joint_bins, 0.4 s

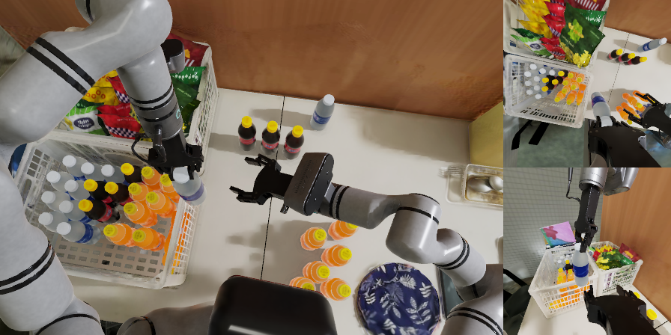R joints 46 87 -103 -118 -104 -63 176, 310 67 351, 23 82 -52, 96 -27 -1, 63. L joints 59 47 10 58 24 105 -222, 276 175 426, -23 -6 -97, 24 -97 0, 29. Camera 127 21 1008, 30 5 -95, 18 -98 0

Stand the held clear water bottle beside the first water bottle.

136 135 131 114 115 117 152 255 127 150 127 100 124 137 123 0
